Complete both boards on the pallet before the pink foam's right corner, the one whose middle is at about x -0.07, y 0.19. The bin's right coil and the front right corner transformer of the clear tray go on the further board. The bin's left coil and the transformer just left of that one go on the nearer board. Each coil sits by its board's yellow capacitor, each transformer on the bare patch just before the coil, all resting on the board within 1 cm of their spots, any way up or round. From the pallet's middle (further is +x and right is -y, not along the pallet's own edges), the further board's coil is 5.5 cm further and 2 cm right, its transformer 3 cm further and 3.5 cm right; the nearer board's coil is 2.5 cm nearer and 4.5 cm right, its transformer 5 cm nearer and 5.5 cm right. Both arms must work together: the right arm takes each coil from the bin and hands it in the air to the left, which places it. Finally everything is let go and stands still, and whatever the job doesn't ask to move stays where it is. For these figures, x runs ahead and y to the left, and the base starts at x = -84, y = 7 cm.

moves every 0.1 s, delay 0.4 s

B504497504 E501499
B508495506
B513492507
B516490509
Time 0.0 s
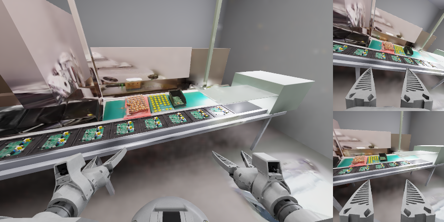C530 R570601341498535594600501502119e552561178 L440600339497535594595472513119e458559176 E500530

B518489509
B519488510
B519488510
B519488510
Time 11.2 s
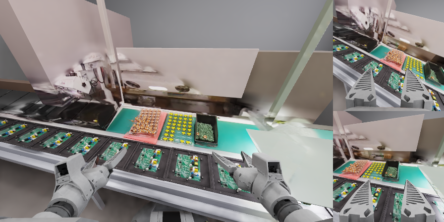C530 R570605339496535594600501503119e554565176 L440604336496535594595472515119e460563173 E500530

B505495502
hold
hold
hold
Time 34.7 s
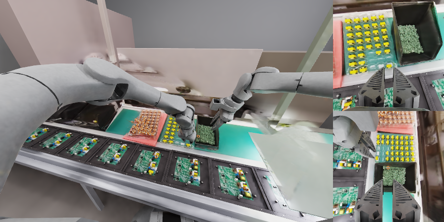C530 R572613399483593533520470593033e623529296 L535641393518588543592501460032e461512325 E500530

L499502500
hold
hold
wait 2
L500504502
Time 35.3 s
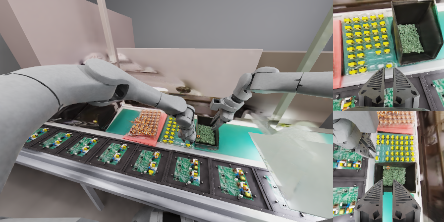C530 R572613399483593533520470593033e623529296 L535641393518588543591501459032e462513325 E500530

L501508504
L503516506
L505522508
L505522507
L504519506
L503513504
L502508501
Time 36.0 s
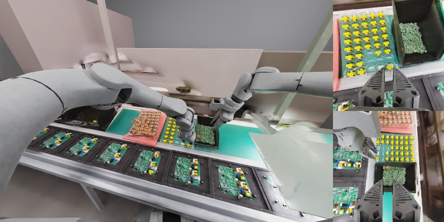C530 R572613399483593533520470593033e623529296 L536647396518588543591502459032e464516325 E500530

L501504500500500500480
L500502500500500500480
L500500500500500500490
L500500500500500500490
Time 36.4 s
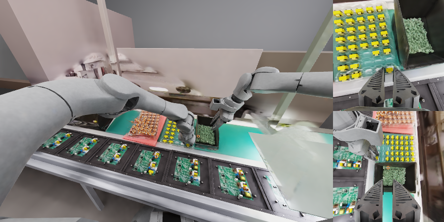C530 R572613399483593533520470593033e623529296 L537652398518588543591501459032e468521324 E500530

L500500500500500500490
L499495498
L498490495
R498502502 L492480489e477486505
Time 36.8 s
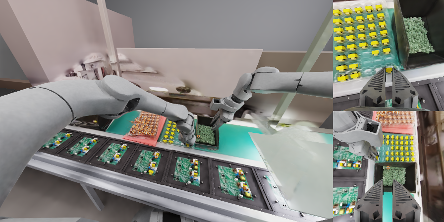C530 R572613399483593533520470593033e623529296 L537653398518588543591501459023e468522324 E500530

R495505503 L486474483498499500490e468480506
R489514506 L467477484496498501490
R484521508 L455482481494497502490
R481524510499500501500 L445486479493496502490
R479525510 L441489477493495503490
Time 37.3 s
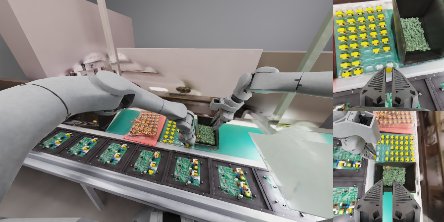C530 R572613400484593534520469593033e622529297 L534647393517589542591502459023e461517325 E500530

R478526510 L439489477492495503490
R478526509499499502500 L441489477492495502490e453486491
R482525508 L442489478492495502490e455489489
R486524507 L444491476492496502490
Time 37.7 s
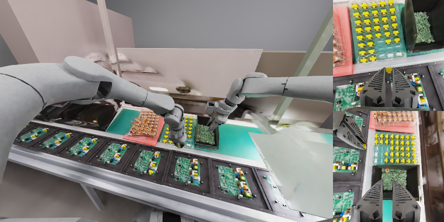C530 R566622404484593534520470593033e618532302 L513643384512593534593502463023e445509325 E500530

R490518505 L457499482494497502490
R493512503 L471505488496497501490
R495506501 L487508493
R496502500 L497508497
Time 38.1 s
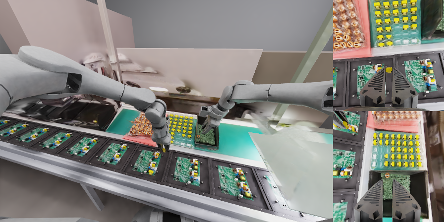C530 R561631408483593533520470593033e613536306 L489640374507597524595501467023e429505322 E500530

R496500500 L501505499
R496500500 L500502500
R496500500
R496500500
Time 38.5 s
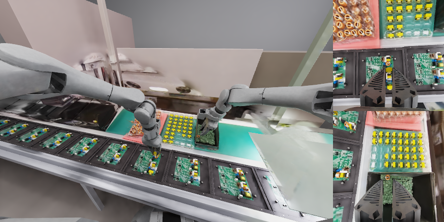C530 R560634408483593533519470594033e611538307 L482643371505598520595501470023e424504320 E500530

R498501500
hold
hold
hold
